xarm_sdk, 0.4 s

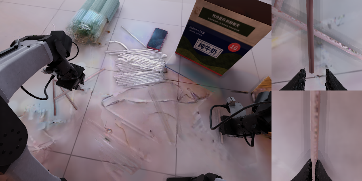R 194 -367 20, 4 3 -100, -16 -99 -3, 6. L 394 226 48, 4 -3 -100, 92 -39 4, 26. Camera 119 -1 570, 43 -3 -90, -3 -100 2
right.set_servo_cartesian([194.4, -366.5, 19.6, -178.0, -2.1, -9.3])
right.set_gripper_position(53)
left.set_servo_cartesian([394.0, 225.7, 48.2, 177.6, 0.5, 66.9])
left.set_gripper_position(237)

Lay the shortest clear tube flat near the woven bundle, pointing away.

right.set_servo_cartesian([183.5, -371.3, 17.3, -179.9, 0.4, -10.2])
right.set_gripper_position(1)
left.set_servo_cartesian([395.5, 232.7, 46.2, 178.1, -0.9, 67.9])
left.set_gripper_position(242)
